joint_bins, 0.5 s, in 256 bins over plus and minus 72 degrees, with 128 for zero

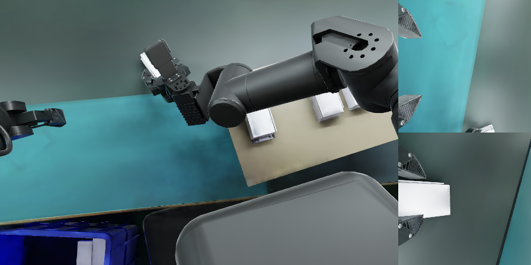R joints 110 -169 -60 -81 -106 -9 -47, 504 82 13, 66 26 -71, 38 -93 0, 54. L joints -116 86 -117 -125 158 46 72, 340 323 238, 18 1 -98, 7 -100 0, 85. Camera 148 47 867, 18 -4 -98, -21 -98 0

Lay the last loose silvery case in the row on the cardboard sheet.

126 131 126 122 128 130 126 90 128 128 128 128 128 128 128 204
